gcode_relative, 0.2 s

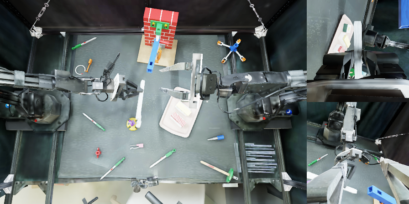R 23 -46 369, 13 97 -19, 92 -4 40, 45. L 49 35 161, 7 -91 -40, 21 -37 90, 14. Camera -165 -10 877, 23 -1 -97, -1 -100 1

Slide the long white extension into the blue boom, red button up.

T1 G91 G1 X7.1 Y3.5 Z-17.2 A-3.1 B-1.1 C-2.7 S46.4
T2 G91 G1 X-6.0 Y-1.5 Z19.1 A-4.0 B2.2 C-0.2 S0.4
